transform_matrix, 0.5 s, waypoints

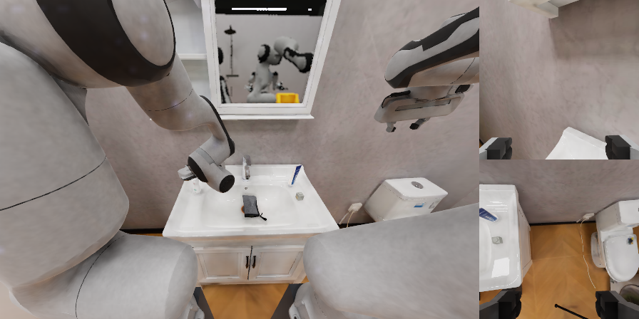R 366 -558 429, 9 -17 -98, -9 -98 16, 60. L 492 222 200, 77 59 -23, 60 -80 -1, 76. Camera -98 25 612, 83 -3 -55, -3 -100 0
right matrix: 0.992 -0.088 0.092 0.366 -0.072 -0.983 -0.169 -0.558 0.105 0.161 -0.981 0.429; gripper: 0.060
left matrix: 0.186 0.604 0.775 0.492 0.131 -0.797 0.590 0.222 0.974 -0.008 -0.228 0.200; gripper: 0.076

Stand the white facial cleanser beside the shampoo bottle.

right matrix: 0.992 -0.088 0.093 0.366 -0.072 -0.983 -0.167 -0.558 0.106 0.159 -0.982 0.429
left matrix: 0.152 0.640 0.753 0.479 0.090 -0.768 0.634 0.208 0.984 -0.029 -0.174 0.048; gripper: 0.077
